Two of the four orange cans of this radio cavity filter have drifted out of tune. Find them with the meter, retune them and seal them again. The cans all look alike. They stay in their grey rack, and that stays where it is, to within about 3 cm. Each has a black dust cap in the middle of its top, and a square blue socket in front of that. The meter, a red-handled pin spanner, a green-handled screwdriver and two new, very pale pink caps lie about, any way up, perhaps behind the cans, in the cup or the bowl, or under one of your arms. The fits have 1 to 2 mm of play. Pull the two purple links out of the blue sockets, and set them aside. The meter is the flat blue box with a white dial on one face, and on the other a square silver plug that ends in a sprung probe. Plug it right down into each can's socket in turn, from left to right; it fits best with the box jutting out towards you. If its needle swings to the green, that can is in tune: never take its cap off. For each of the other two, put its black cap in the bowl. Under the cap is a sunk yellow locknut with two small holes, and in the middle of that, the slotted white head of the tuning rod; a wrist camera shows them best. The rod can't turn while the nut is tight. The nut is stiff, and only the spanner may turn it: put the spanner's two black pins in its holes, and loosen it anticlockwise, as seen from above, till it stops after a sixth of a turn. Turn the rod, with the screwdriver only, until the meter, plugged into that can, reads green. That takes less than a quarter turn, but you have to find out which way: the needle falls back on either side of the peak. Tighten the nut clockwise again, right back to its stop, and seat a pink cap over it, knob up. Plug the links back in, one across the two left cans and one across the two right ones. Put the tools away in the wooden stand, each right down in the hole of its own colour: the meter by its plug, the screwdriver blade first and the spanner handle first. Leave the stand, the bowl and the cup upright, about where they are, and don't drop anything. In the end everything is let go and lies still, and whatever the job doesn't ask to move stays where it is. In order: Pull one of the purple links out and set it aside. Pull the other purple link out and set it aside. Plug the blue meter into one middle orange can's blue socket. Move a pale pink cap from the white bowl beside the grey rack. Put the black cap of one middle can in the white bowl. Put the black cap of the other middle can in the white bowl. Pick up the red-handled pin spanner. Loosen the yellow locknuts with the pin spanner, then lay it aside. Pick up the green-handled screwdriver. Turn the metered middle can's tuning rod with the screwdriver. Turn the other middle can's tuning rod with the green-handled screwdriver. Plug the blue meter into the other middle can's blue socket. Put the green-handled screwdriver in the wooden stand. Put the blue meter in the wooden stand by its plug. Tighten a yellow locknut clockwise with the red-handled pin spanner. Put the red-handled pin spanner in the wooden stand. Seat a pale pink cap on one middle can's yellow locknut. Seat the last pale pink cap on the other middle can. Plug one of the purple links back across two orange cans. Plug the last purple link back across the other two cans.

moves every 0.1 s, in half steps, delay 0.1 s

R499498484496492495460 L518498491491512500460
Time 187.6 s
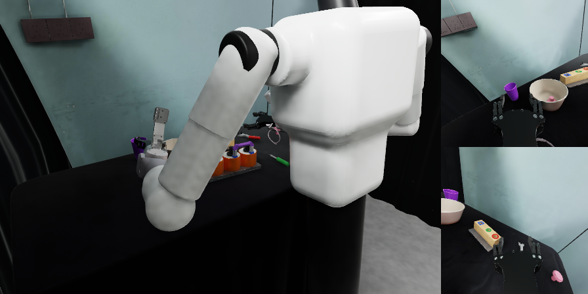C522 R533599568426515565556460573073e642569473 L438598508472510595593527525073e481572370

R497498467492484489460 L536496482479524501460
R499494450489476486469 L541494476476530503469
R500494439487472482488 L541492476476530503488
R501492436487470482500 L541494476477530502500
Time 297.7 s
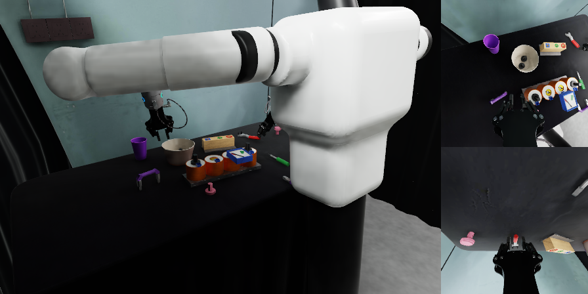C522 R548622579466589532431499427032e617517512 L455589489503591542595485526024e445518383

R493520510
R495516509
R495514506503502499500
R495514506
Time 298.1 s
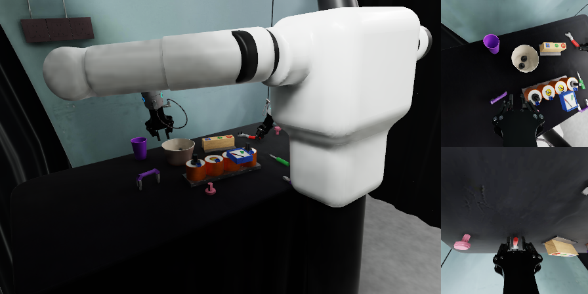C522 R546626580466588532431500427032e613520511 L455589489503591542595485526024e445518383

R498508504
R497508505
R496510507
R498508504
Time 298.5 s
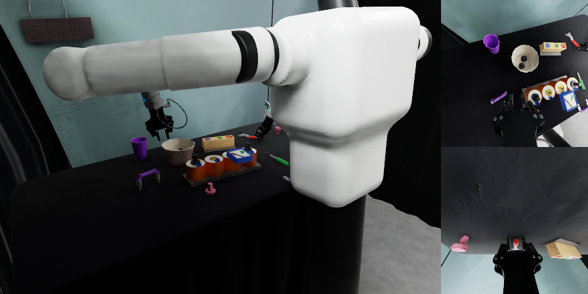C522 R546628581466588533431500428032e611522511 L455589489503591542595485526024e445518383

R501504503
hold
R503504499498500499468
R503504499498500499468
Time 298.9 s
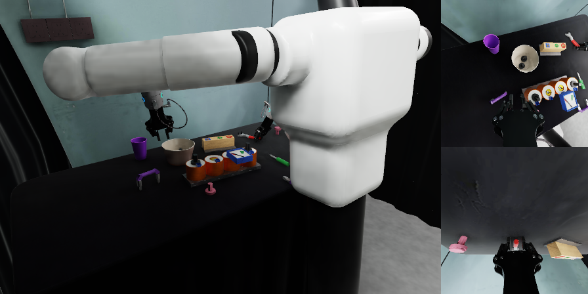C522 R545628581466588533431500428025e610523511 L455589489503591542595485526024e445518383

R502502501500500500481
R502500501500500500487
R503500499500500500487
R503500499500500500487
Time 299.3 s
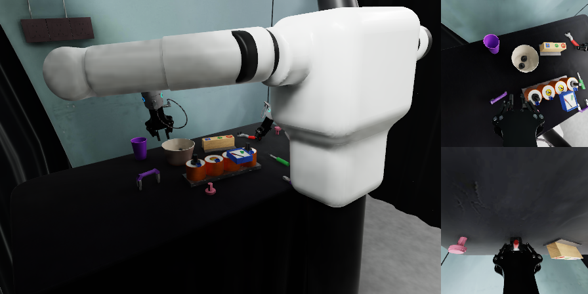C522 R545629581466588532431500428014e610523511 L455589489503591542595485526024e445518383

hold
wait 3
R500480500 L502500501502510501506
R500458500 L506498501504520505506
R493440496497504505490 L512498499505526507500
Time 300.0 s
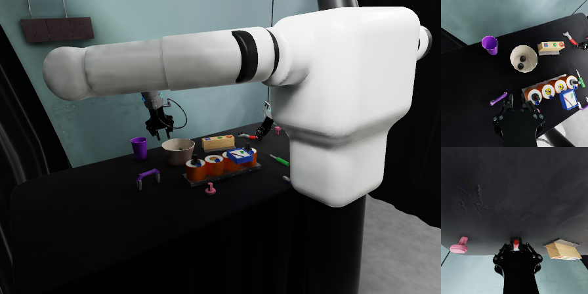C522 R546627581467589532431500427014e611521511 L455588490504590544597486521028e445518383

R488432489493506510490 L516500499507534508500
R480440474485510517490 L519498498509536509500
R475450465480514521490 L515498497508534511500
R474460458477514522490 L517500497508534511500
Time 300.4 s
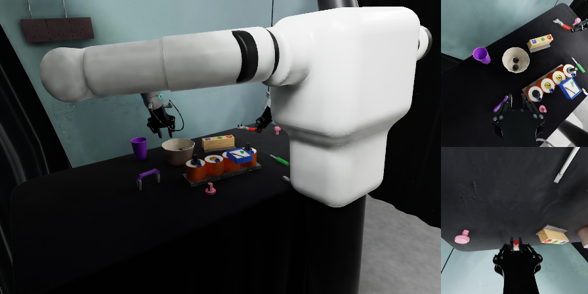C522 R544616576461588526427488432014e618515512 L458587490508588548600493496030e445517380

R473464455477514524490 L516498499508534511500
R476464454475514523490 L516498499510534512500e500480491
R477464452471514521490 L516496499511534510500e500480491
R475462456471514521490 L515496497510534512500
